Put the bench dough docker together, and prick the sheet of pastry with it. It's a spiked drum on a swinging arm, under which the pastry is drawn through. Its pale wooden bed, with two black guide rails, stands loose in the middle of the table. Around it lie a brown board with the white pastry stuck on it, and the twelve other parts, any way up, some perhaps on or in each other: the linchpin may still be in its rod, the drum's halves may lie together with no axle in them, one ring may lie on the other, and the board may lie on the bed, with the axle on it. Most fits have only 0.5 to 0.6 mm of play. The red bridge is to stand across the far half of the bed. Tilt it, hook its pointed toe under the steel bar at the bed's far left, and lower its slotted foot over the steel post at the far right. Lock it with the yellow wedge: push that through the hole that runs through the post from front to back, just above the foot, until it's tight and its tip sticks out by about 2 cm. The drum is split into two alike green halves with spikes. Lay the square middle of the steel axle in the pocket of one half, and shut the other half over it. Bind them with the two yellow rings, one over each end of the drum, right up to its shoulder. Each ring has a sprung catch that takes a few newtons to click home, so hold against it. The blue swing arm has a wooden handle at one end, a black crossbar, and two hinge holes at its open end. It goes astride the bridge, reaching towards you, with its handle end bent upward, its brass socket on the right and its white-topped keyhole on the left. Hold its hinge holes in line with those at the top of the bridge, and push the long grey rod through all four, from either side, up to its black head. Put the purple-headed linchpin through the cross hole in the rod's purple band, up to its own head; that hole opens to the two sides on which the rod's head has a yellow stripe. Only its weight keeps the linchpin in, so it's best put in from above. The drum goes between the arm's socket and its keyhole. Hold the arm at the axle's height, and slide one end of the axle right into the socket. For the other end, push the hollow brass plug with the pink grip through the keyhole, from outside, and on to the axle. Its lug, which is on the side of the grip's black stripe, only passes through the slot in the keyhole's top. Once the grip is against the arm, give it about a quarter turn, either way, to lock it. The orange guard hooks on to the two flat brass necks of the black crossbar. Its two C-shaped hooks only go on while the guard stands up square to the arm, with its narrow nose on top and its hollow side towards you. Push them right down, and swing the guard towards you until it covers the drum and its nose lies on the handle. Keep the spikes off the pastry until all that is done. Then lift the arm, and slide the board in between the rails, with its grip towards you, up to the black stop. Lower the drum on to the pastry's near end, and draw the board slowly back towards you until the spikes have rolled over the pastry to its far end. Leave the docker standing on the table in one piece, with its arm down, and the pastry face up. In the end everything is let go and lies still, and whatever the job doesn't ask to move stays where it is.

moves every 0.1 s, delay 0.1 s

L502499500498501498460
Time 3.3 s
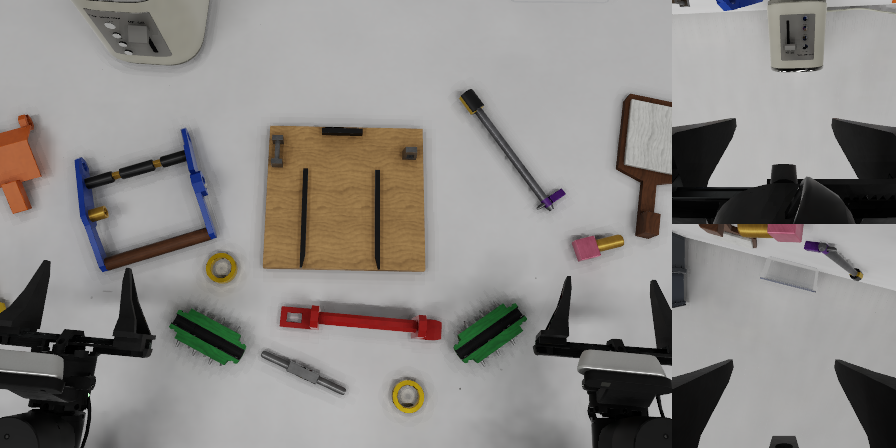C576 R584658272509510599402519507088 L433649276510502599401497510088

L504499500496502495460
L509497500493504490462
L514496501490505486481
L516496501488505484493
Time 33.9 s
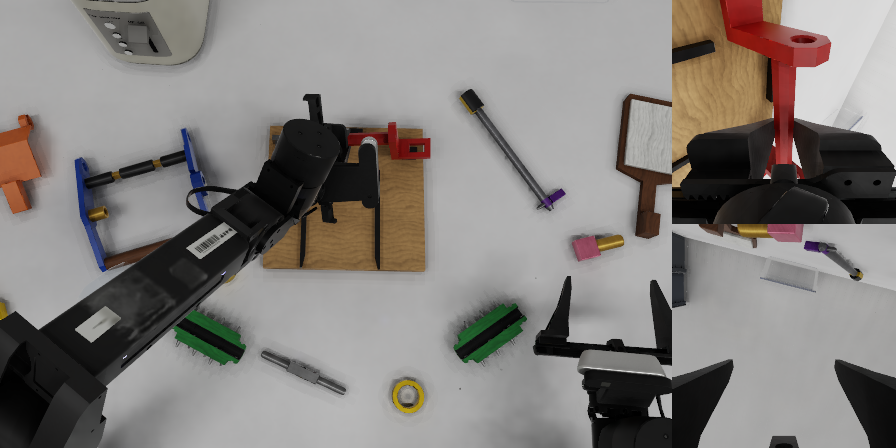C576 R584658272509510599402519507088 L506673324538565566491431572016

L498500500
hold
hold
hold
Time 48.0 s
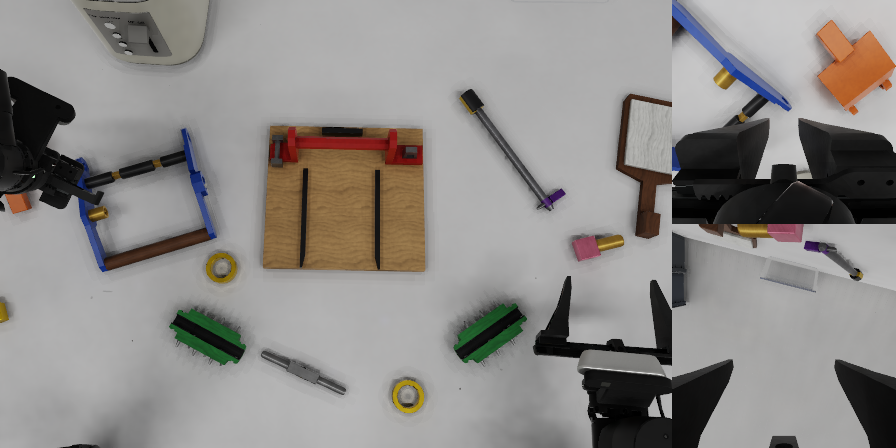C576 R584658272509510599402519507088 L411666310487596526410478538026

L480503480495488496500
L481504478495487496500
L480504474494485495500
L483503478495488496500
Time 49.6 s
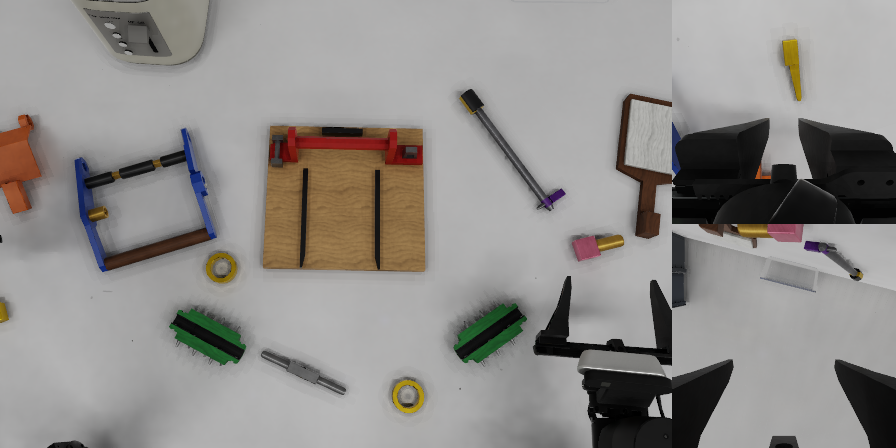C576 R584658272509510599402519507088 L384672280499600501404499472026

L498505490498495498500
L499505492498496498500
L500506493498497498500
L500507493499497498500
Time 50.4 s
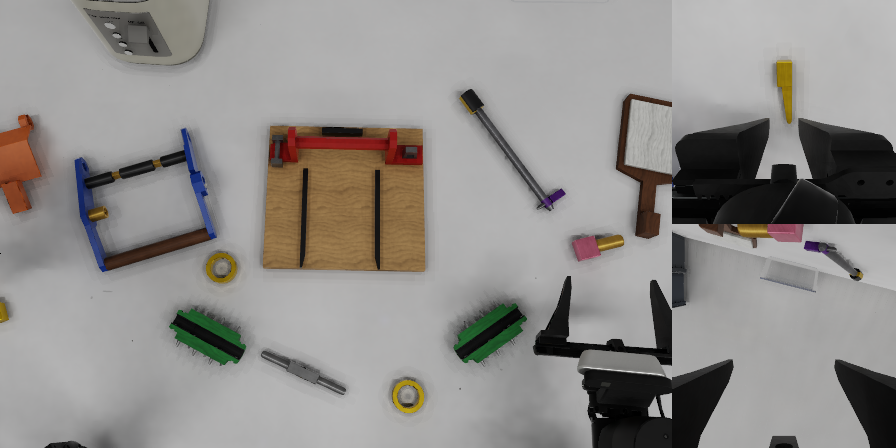C576 R584658272509510599402519507088 L383676276502600499407501463026

L501501496
L501501497
L501501496
L501501497
L500500497
L500500498
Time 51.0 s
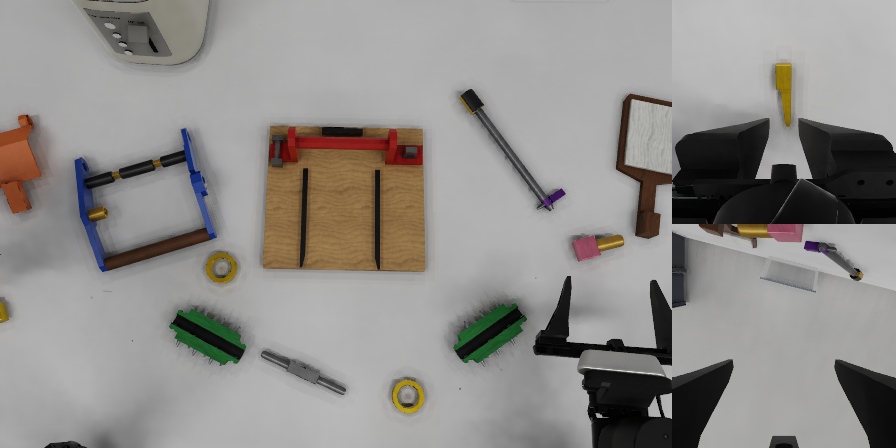C576 R584658272509510599402519507088 L383677275502600498408501462026

hold
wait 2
L500506500
L500513500
L499517501
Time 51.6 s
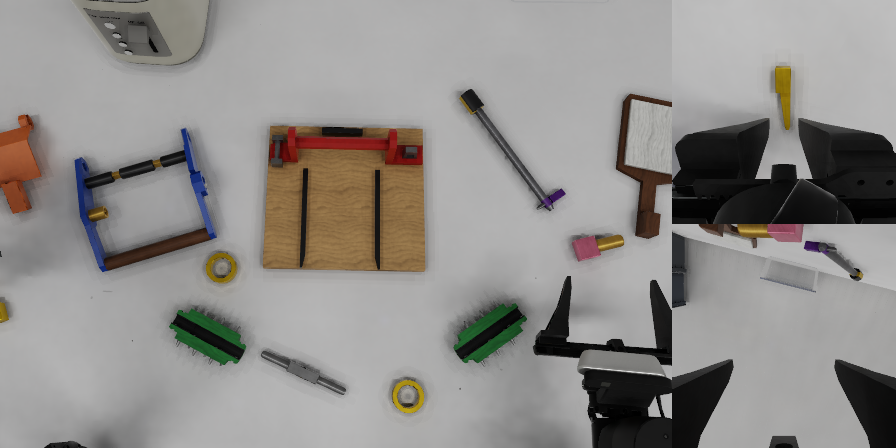C576 R584658272509510599402519507088 L383678275502600497408501462026

L498515502
L498512502
L498510502
L498509501501499500500
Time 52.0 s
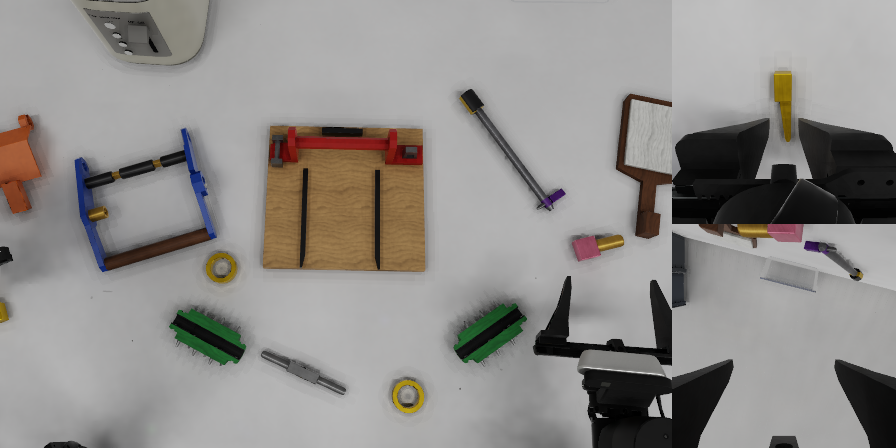C576 R584658272509510599402519507088 L383684275503600497408501462026

L499508501
L499508501
L500508502
L499506502
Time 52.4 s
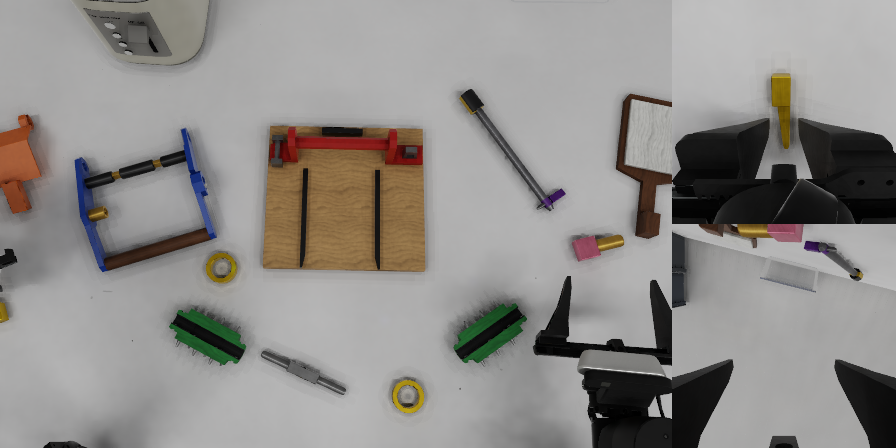C576 R584658272509510599402519507088 L382687274503600497408501461026

L500503502
L500501502
hold
hold
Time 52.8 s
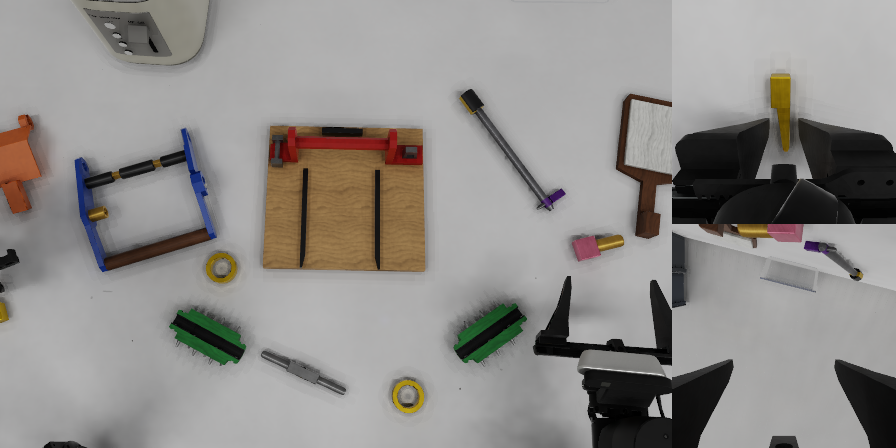C576 R584658272509510599402519507088 L382688275502600497408501461026

L500501501501500500473
L501501501501500500473
L501500501500500500487
L501500501500500500491
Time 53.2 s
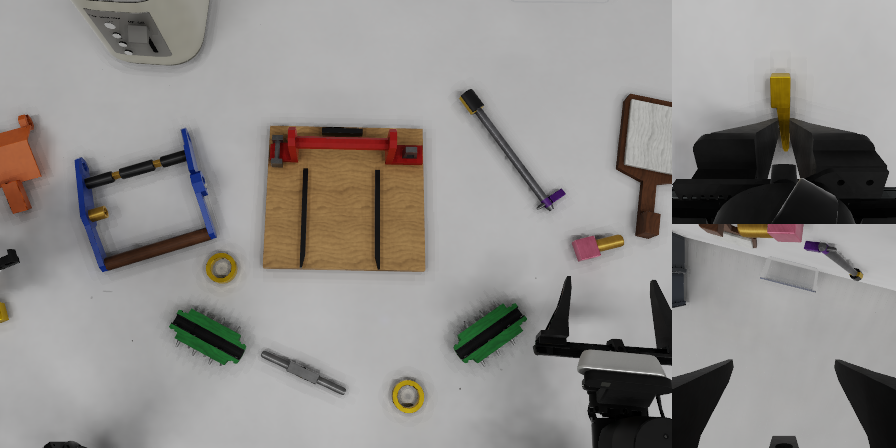C576 R584658272509510599402519507088 L382688275502600497408501461010

L500500500500500500491
L500500500500500500491
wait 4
L500495500
L500490500
L501480501
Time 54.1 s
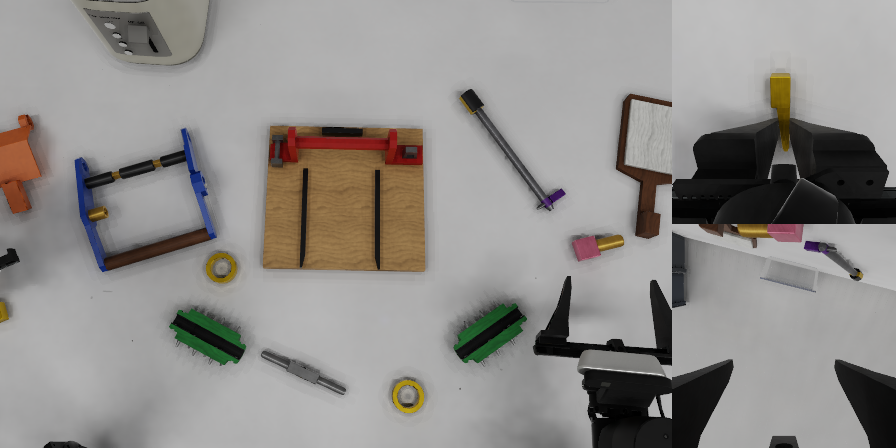C576 R584658272509510599402519507088 L382687275502600498408501461010

L502473501
L510473511501501499491
L518477519502502498491
L517485517502502498491
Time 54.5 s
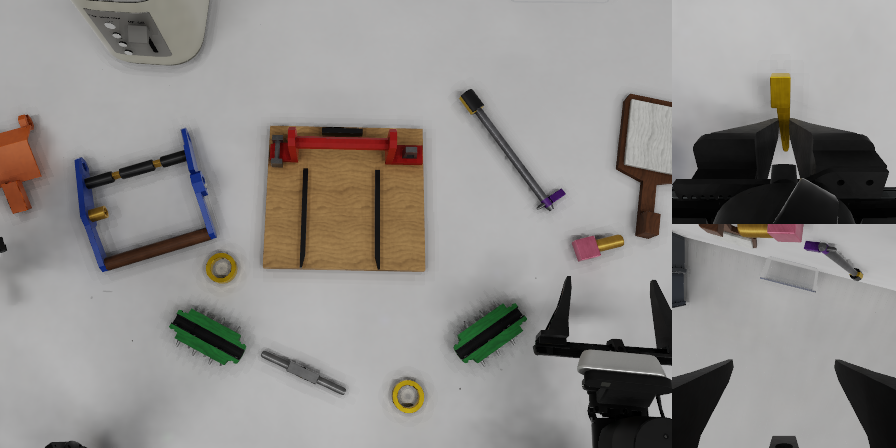C576 R584658272509510599402519507088 L384678278502600499407502462010

L518489517502502498491
L521489520502502497491
L526488525504503497491
L517492516502501498491
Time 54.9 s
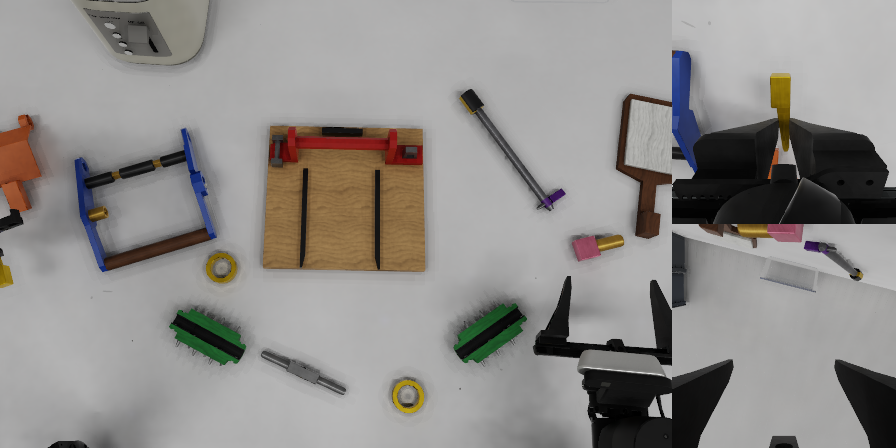C576 R584658272509510599402519507088 L392673287505600503406506466010

R498499500500499502460 L518492514502501498491
R496498501500499504460 L523490517502502497491
R494497501499499505460 L529487522503503496491
R496495501500500504478 L519492514501501497491
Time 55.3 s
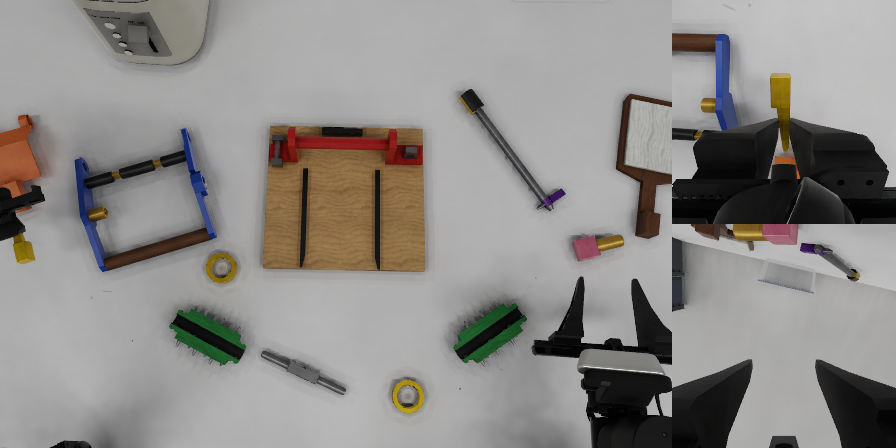C576 R584659273507511599402516505049 L401670294508599507405510470010

R495492501501499507490 L520492511501501497491
R491491502500498510500 L525490513501502497491
R487488502500497512500 L533488517502503496491
R492490501501499509500 L522492510501502497491
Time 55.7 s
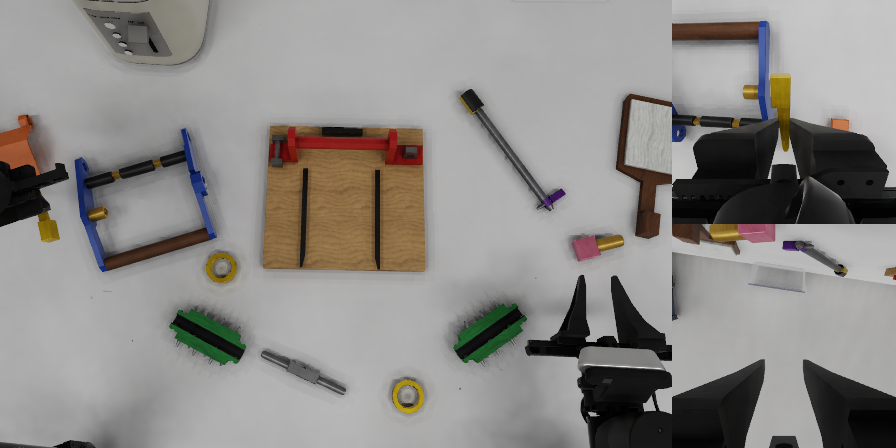C576 R580658273503513599400508502033 L410666300513599509405515474010

R492491501500500509500 L522492508501501498491
R489490502499499511500 L526490510501502497491
R487488503499498513500 L534488512502503496491
R492491502500500510500 L523492507501501497491
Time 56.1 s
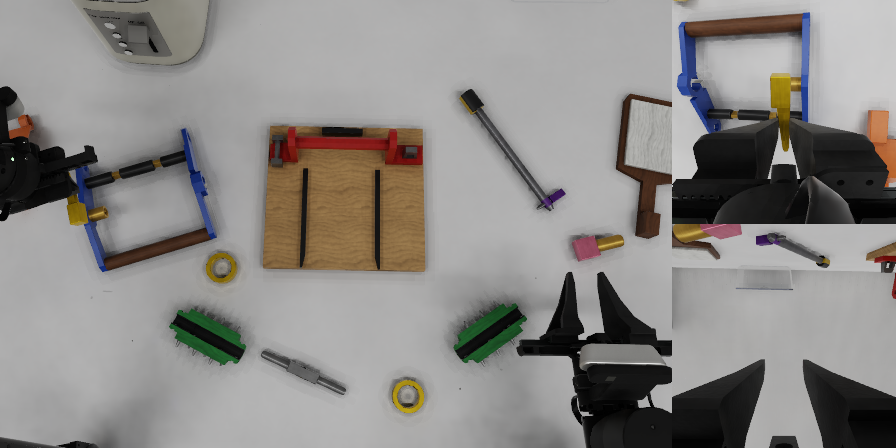C576 R575656274498515599400495499033 L421662304517598511404519478010

R491490502500500510500 L523492506500501497491
R488489502499499511500 L527490506500502497491
R485487502499498513500 L536488507501504496491
R490490502500499510500 L524492504500502497491
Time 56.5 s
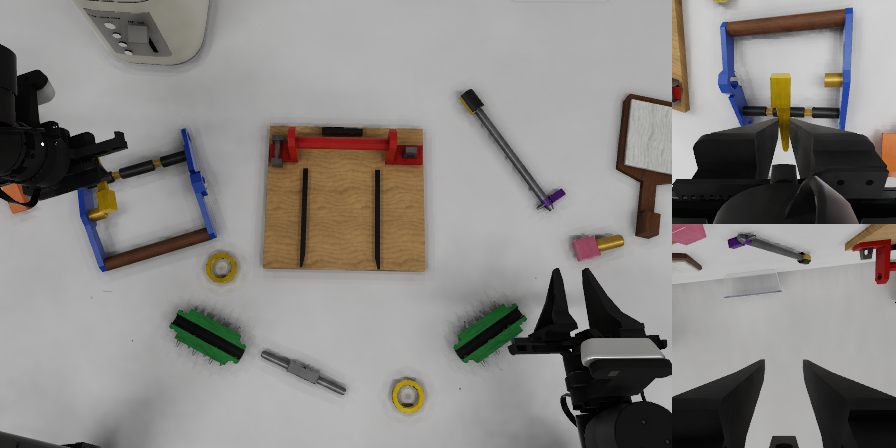C576 R570654275493517598402482496033 L432658307522597512405524481010

R489491502499500510500 L523492503500501497491
R485490502499499511500 L527490502500502497491
R483488502499499513500 L536488502500504495491
R490490501499500510500 L524492501500502497491
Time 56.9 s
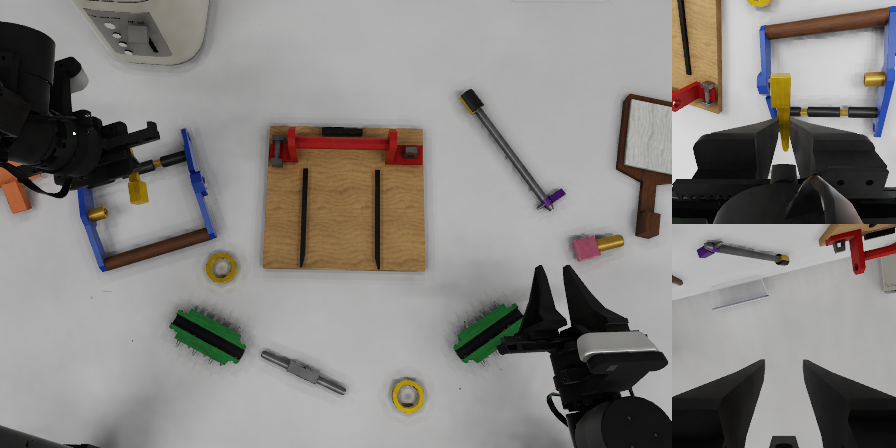C576 R564652276488519597405470494033 L443655309527596512405529485010

R489490501499500510500 L523493499499501497491
R484490501498499511500 L529490499499502497491
R480489501497499513500 L537488498499504495491
R487490501498500510500 L524492497499502497491
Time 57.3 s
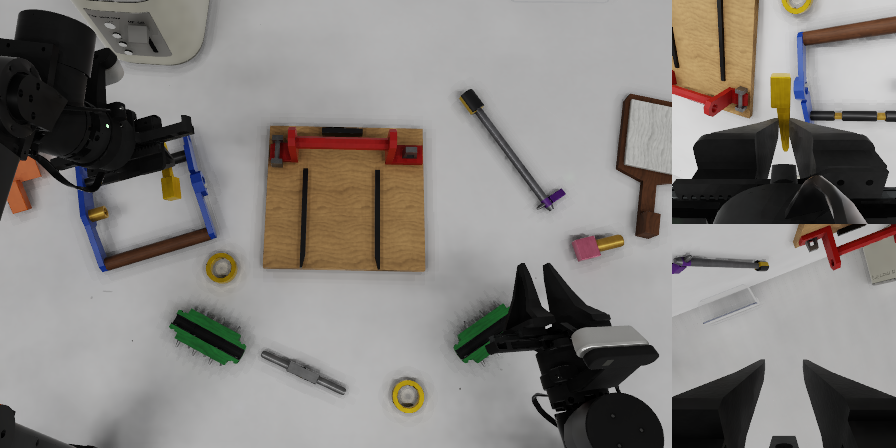C576 R558650276482521596410458493033 L454651309532594510406533489010

R487490500498500510500 L522493496499501497491
R482490500498500511500 L527491495499502497491
R477490499497499512500 L536488493499504496491
R486492500498500509500 L524492495499502497491
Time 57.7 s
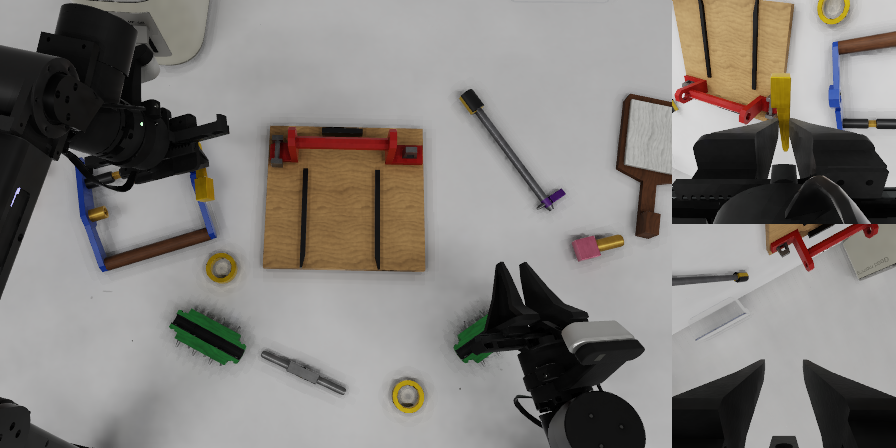C576 R551648276477522595416447492033 L465647307537593508408538492010

R485491499498500510500 L522492493499502497491
R479490497497500511500 L526491491499502497491
R474489496496499513500 L535488488498504496491
R485491498498501510500 L524492492498503497491
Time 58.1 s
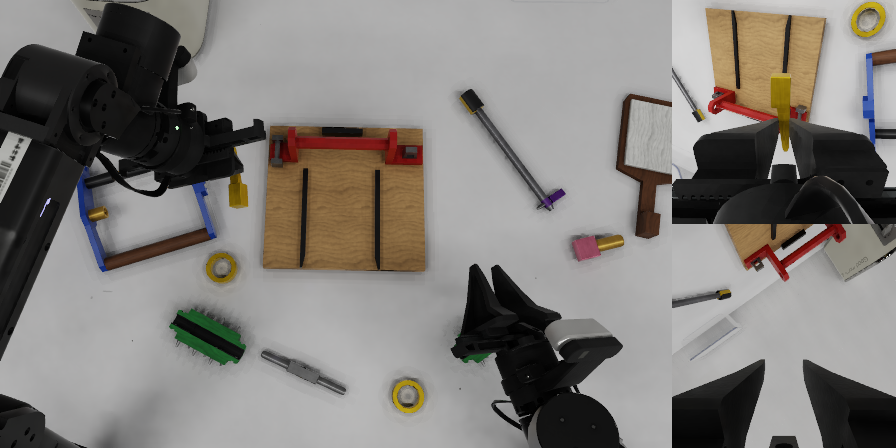C576 R543646275472523593423436493033 L476644304542591506409542496010

R484492497497501510500 L521493491498502497491
R477491494497500511500 L525491488498502497491
R472491492496499512500 L533488484498504496491
R483493496497501509500 L522493489498503497491
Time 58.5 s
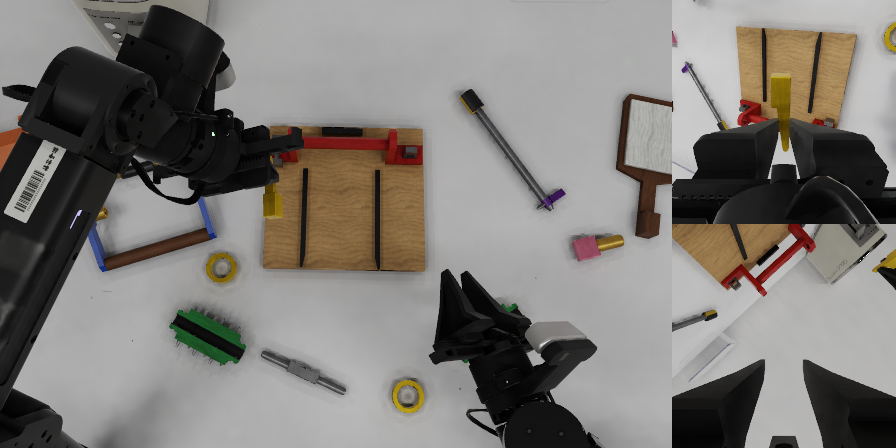C576 R534644272467524591432427494033 L487640299546589502411546499010

R481493493497501510500 L519497490498502498491
R473492489496500512500 L522498488498502498491
R469491487495499513500 L527496485498503497491
R471493490495500512500 L524506492
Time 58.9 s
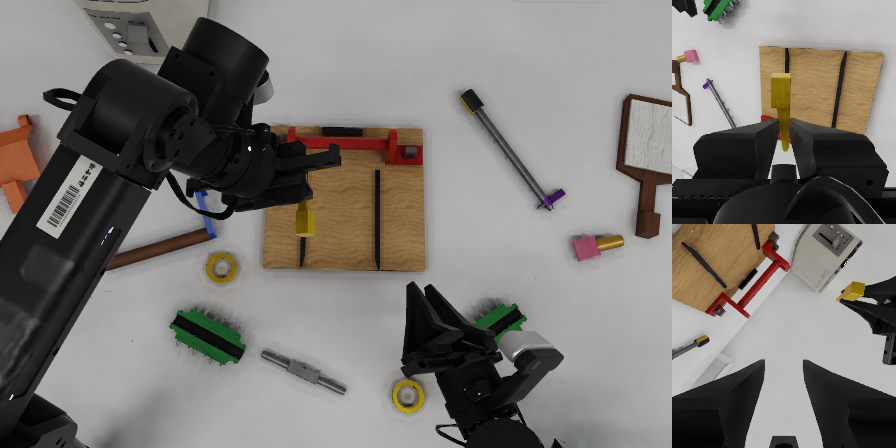C576 R523643269462524589442419497033 L496638294549587497413549501010

R473495493496500511500 L518515498
R478496496497501509500 L513516501
R485497504499501506500 L509510503
R491499511500501503500 L505506504
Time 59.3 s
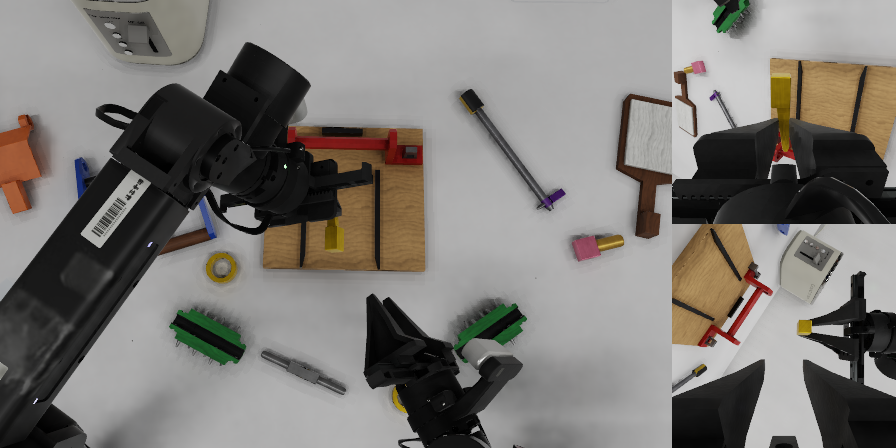C576 R513643266458524587452412501033 L503643291550586494414550501010

R492500512 L503505503
R492499509 L502504503
R493498507 L502502503
R496498505 L501501503
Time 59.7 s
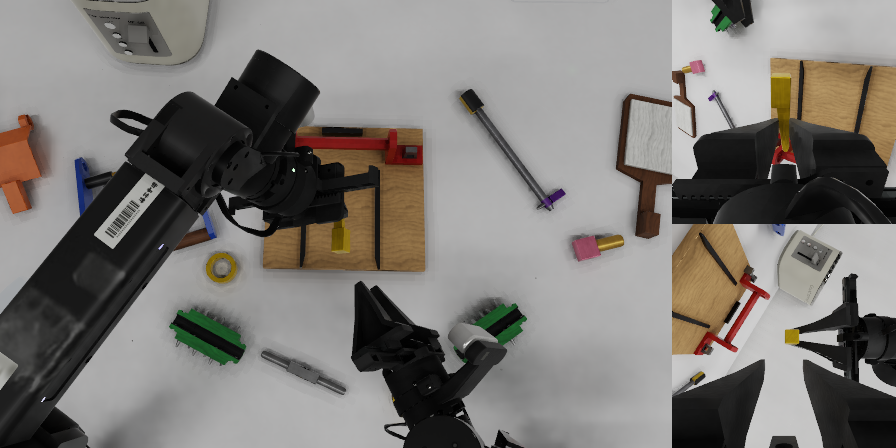C576 R511644269457524587454411502033 L504645291551586495414551500010

R496498505 L500501502
R496499507 L499500502
R496500507 L499499503
R496499507 L499499503
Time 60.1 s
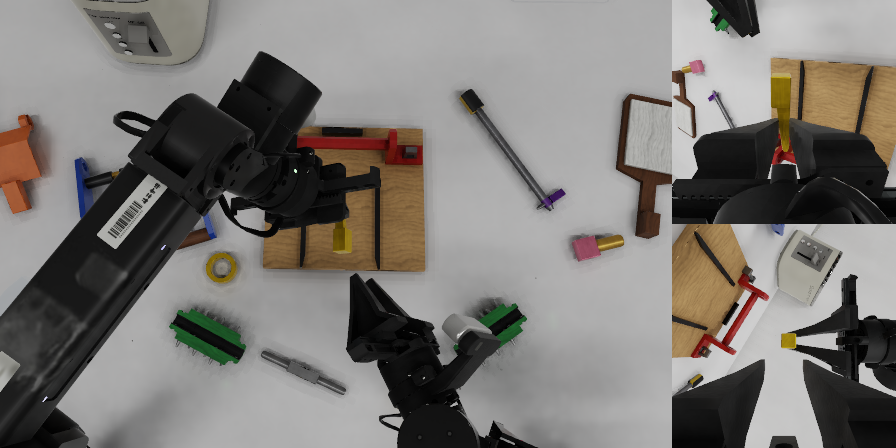C576 R510644272457524587454411502033 L504646291551586495414551500010

R497498504 L499499502
R498497502 L499499502
R499498501
R499498501
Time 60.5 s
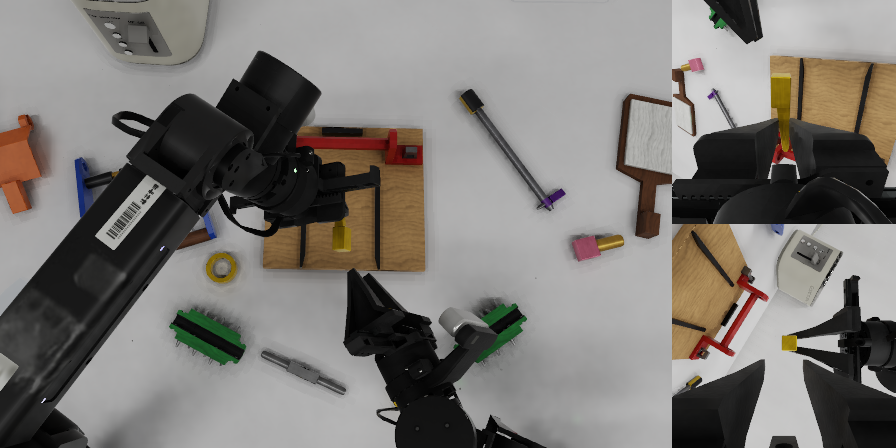C576 R509644273457524587454411502033 L504646292550586496414550501010

R499498501
R499498501
hold
hold
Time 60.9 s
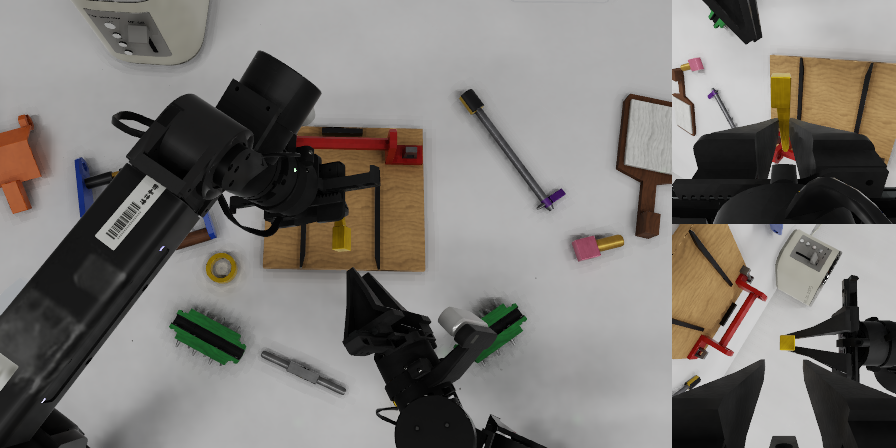C576 R509644273457523587454411501033 L504646292550586496414550501010

hold
hold
R498501504
R496502508
R494502512
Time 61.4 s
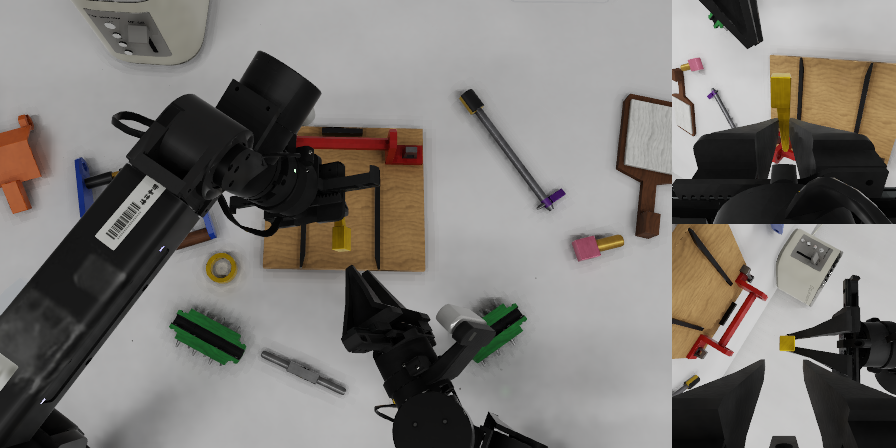C576 R508644274458524587453412502033 L504646292550586496414550501010

R493501513
R495500509501499501500
R495500507
R495500508
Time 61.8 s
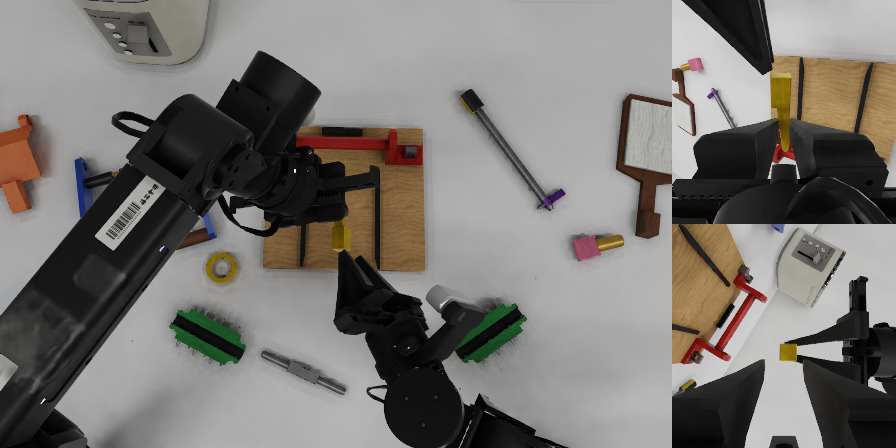C576 R507645278457524587453412501033 L504646292550586496414550501010

R496501507
R497500506500499501500
R496500506
R496500506
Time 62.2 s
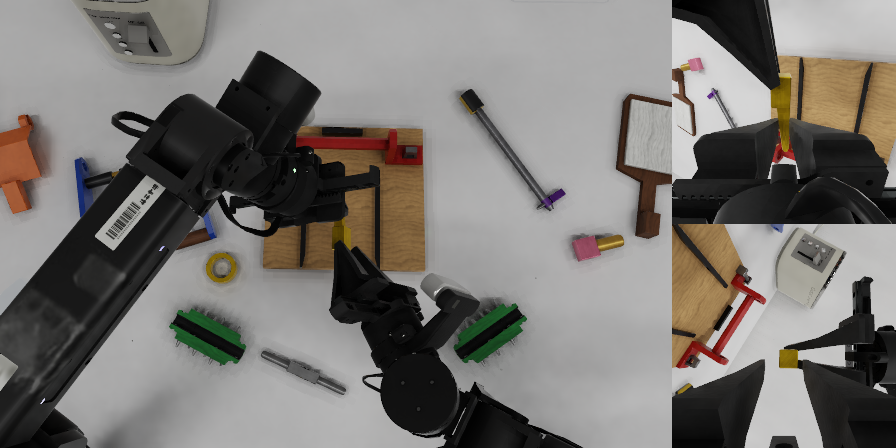C576 R505646281457524587453412501033 L504646292550586496414550501010

R496500506501499501500
R497499505
R498499502
hold
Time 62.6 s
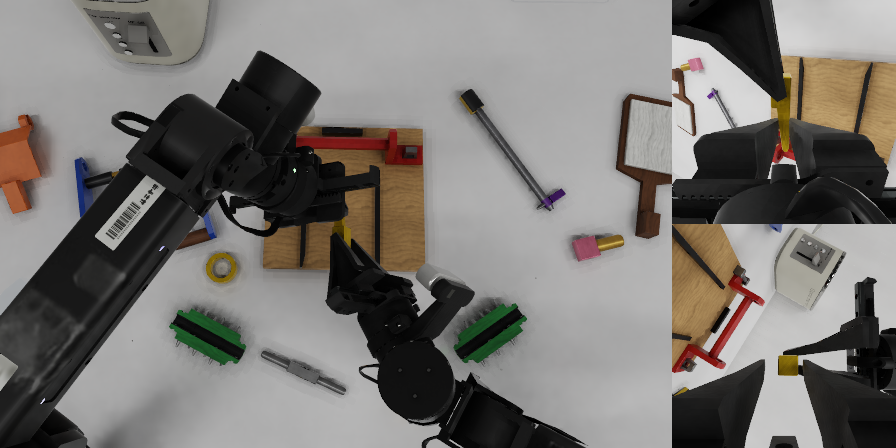C576 R504646283456523587454411501033 L504646292550586496414550501010

hold
hold
R499500500500500500468
R500500500500500500468
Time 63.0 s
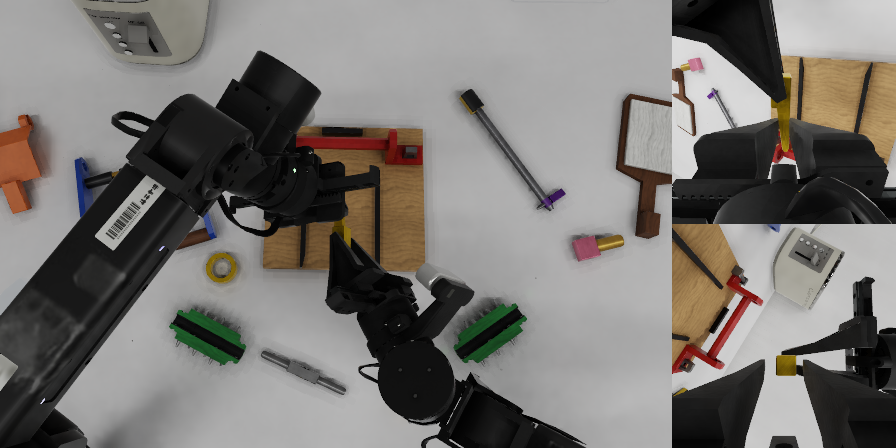C576 R504646283456523587454411500025 L504646292550586496414550501010

R500500500500500500483
R500501500500500500485
R501500500500500500485
R501501500500500500485
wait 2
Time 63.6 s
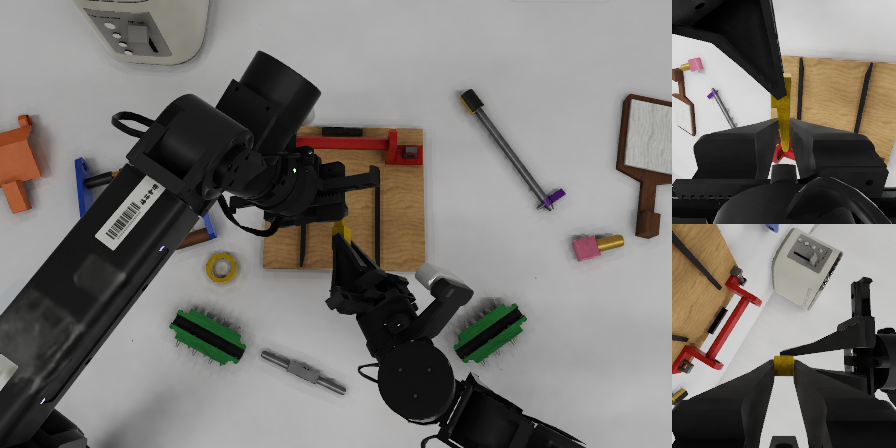C576 R504646283456523587454411500016 L504646292550586496414550501010

hold
hold
L501500500500501500518
L501500500500501500518
L500500500500500500514
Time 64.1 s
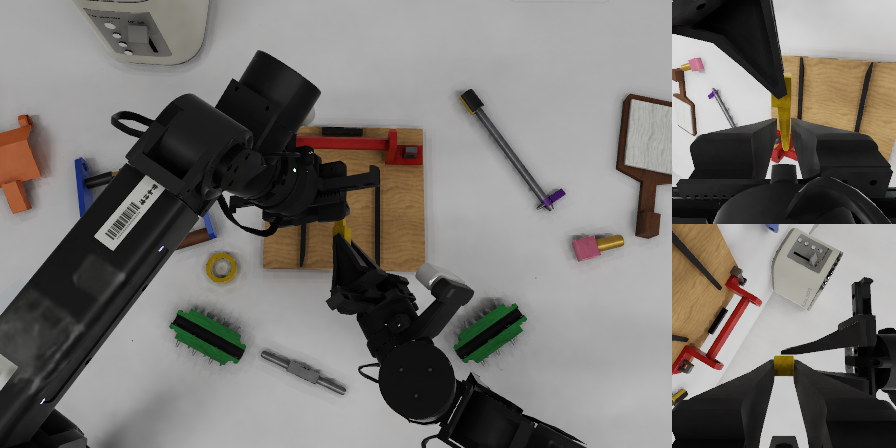C576 R504646283456523587454411500016 L504645292550586497414550502019

R499498500 L500502499
R499498500
R499498500
R500498500
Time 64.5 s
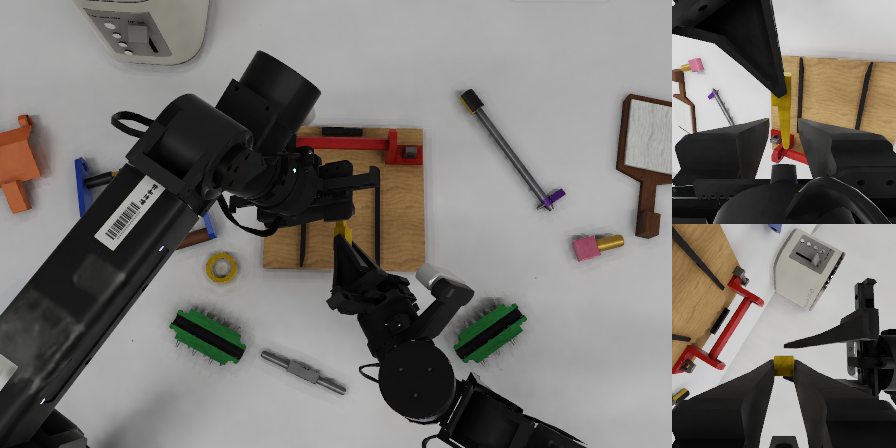C576 R504647283456523587454411500016 L504646292550586496414550501027

R500498500
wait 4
L497496500
R499500500 L495491500
L489482500
L484476500
L475478501502498500500
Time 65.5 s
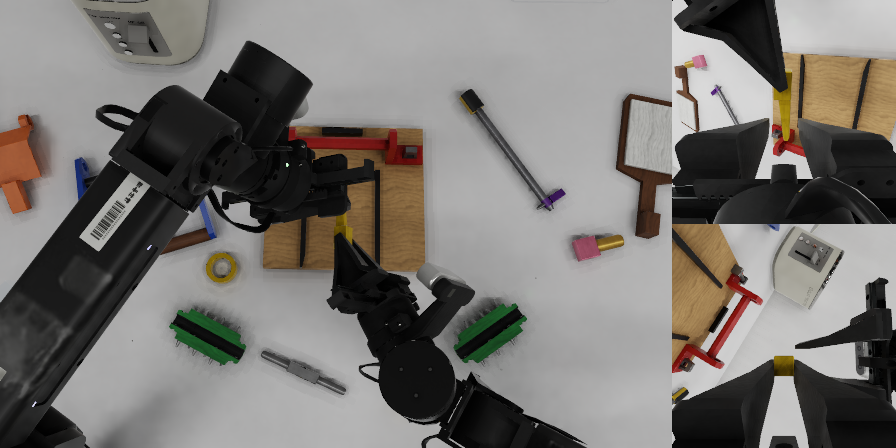C576 R505646283456523587454411500016 L502641293551586498414551501027

L469482501503496500500
L476488502503496500500
R501503501500500498490 L474492502505495501500
R503505503500501496490 L467495502507493501500
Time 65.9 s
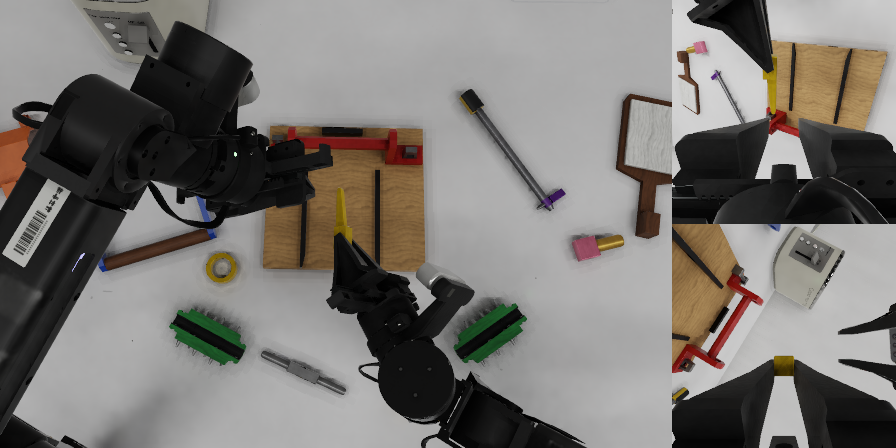C576 R504646283456523587454411500016 L492634293551586504414551498027

R503506504501501494490 L462492505509491501500
R506510507501501490490 L463493504510490500500
R508513510502501487490 L463496502510490501500
R509515510502502486490 L465496501510490501500
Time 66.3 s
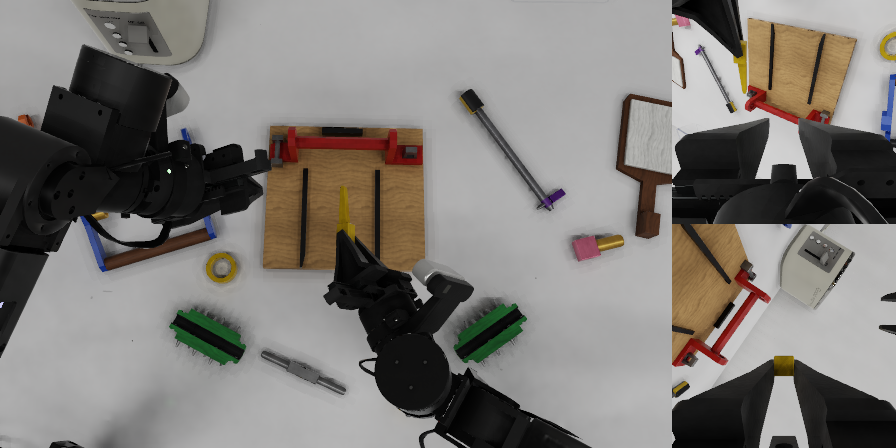C576 R506649285459526588447415500016 L478632293549585518414551492027

R510516510502502484490 L465498499510490501500
R512516511501501483490 L464500497510489501500
R511515510501501485490 L466500498509490501500
R511516509501501484490 L467501497510490502500
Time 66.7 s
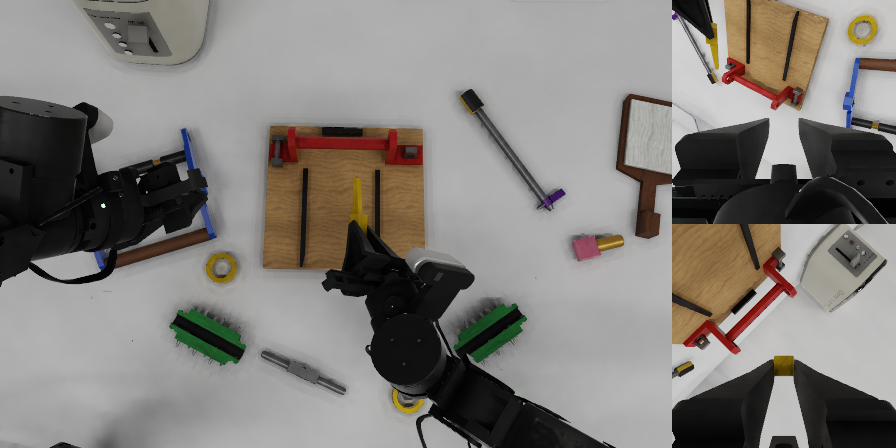C576 R510654289467531589432426500016 L464632292544583534415551486027

R512517510501501483490 L466504494510489502500
R512515509500501485490 L469503494509490502500
R512515509500501485490 L470505494509490502500
R513516509500501483490 L468508492510489503500
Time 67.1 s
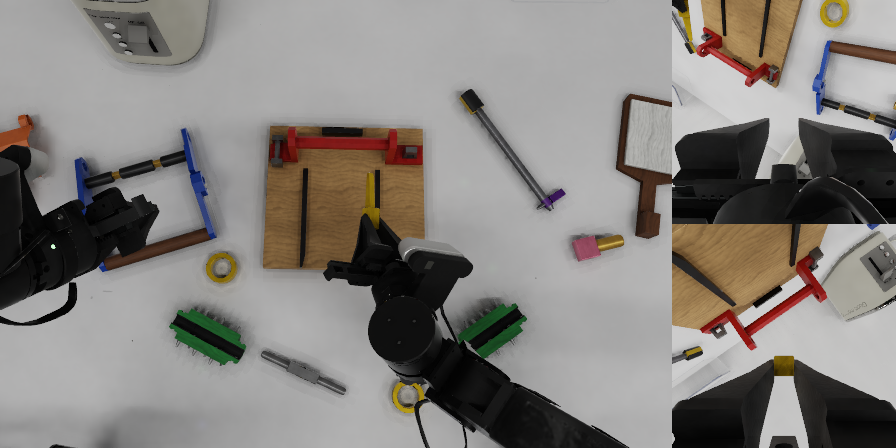C576 R514660293474536589420440501016 L451634288537579548417551479027

R513515508499500484490 L472506493509490503500
R513514508499500484490 L472507493510490503500
R515516508499500483490 L470511490510489504500
R513515506499500485490 L474510491508490504500
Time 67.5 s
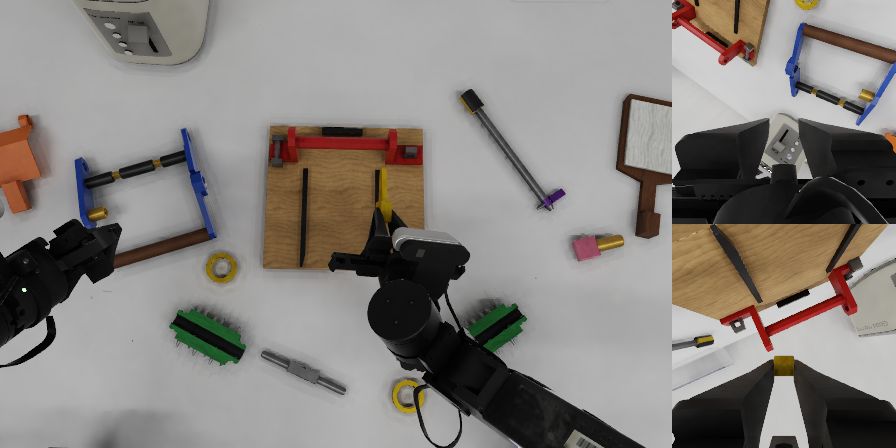C576 R519665296482542589410457502016 L440639284527575561419551473027

R515516507498500484490 L475509492509490504500
R516517507497500483490 L473513491510489504500
R515515506498500485490 L477511492508491504500
R514514506498500486490 L484506496507494503500
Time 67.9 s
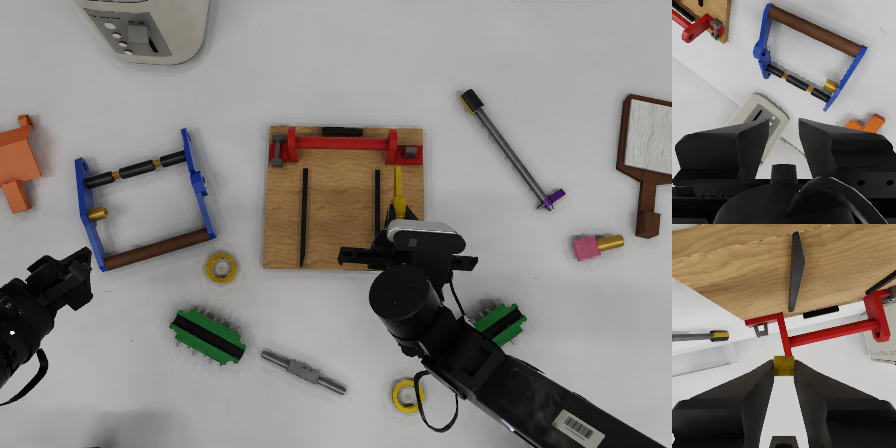C576 R524670299491547588403475503016 L430645279514569571421551466027

R514515506498500486490 L488503498506495503500
R513514505498500488490 L491502498504496503500
R508512505498499492490 L494499500503498502500
R505511505499500495490 L497497501
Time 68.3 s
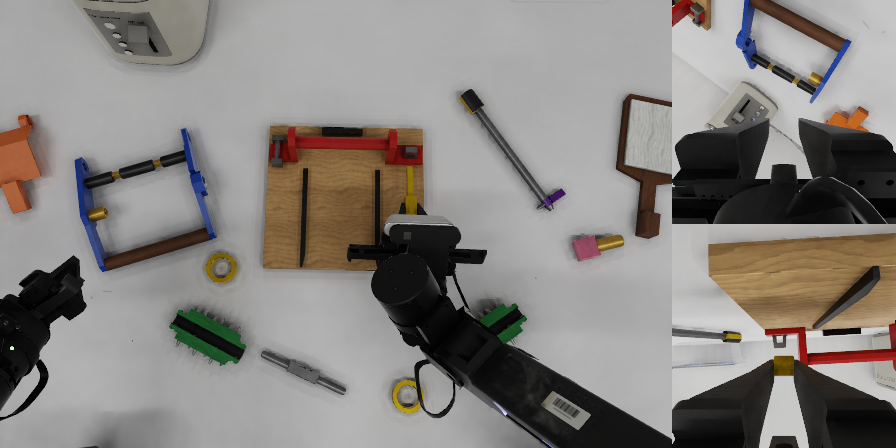C576 R529675301498550586401491503016 L426647277508566574422550464027

R502509504500500497490 L499496501
R501507504 L499496501
R502506504500500499490 L499497501
R502507503 L499497501
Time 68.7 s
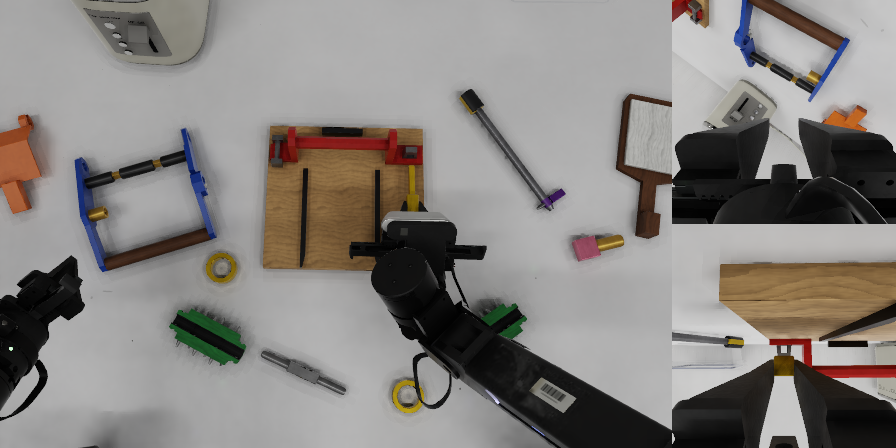C576 R530679302500551586400494503016 L426647277508566575422550463027

R501508503 L499497501
R499507503
R499505501
R499503500
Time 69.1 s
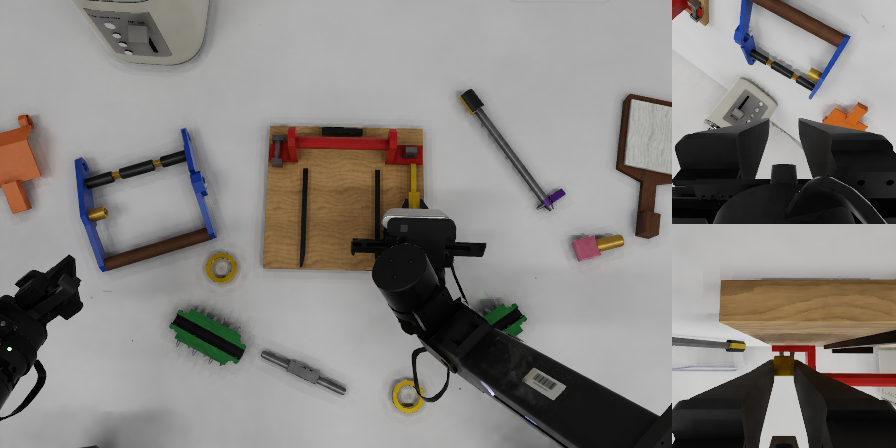C576 R530681304501551586400495504016 L426647278507565575421550464027

R499502499
R499502499
R499502499
R499503499
R500502499
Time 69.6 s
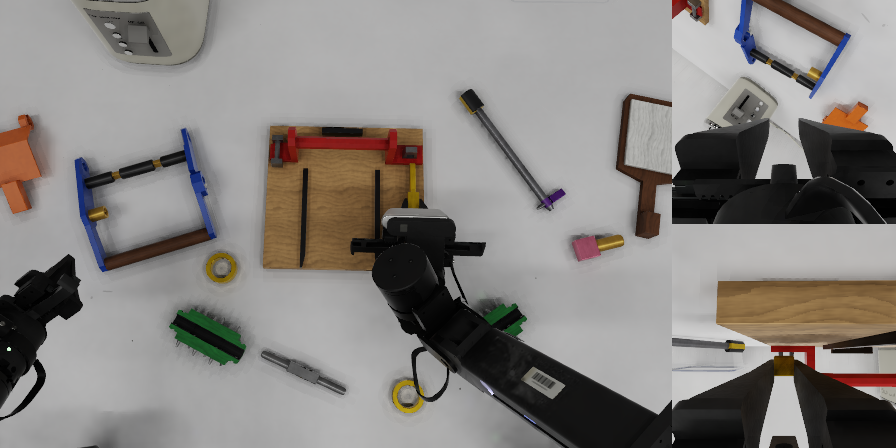C576 R530681304501551586400495504016 L426646278507565575421550464027

hold
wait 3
R500500502
R499500504
R499500505499500500490
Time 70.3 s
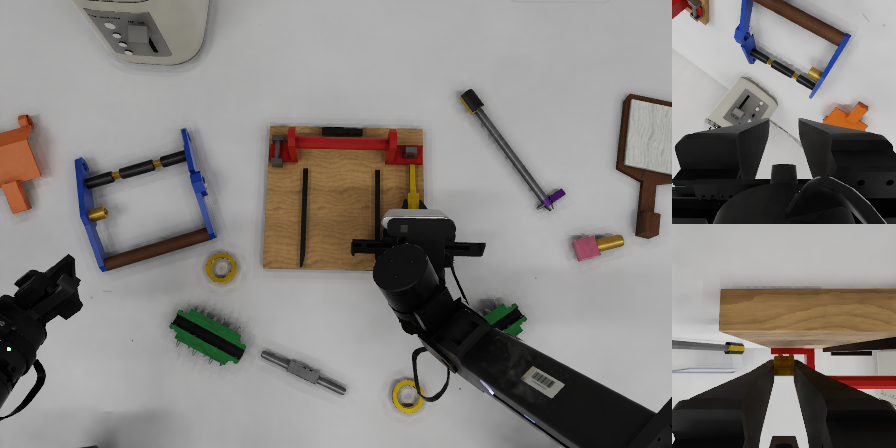C576 R530681304500551586400495503016 L426646278507565576421550464027

R498499506
R499500506
R499502506
R500502506
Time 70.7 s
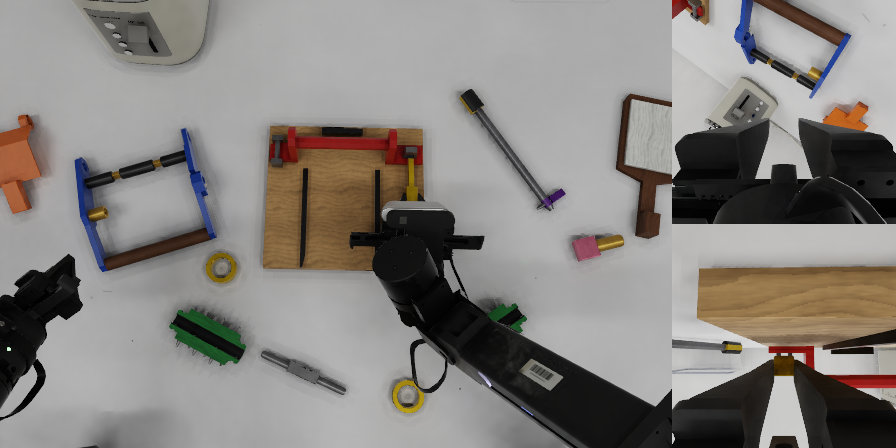C576 R530681306500551586400494503016 L426646278507565576421550464027

R500502506
R500501506
R500500505
R500500503
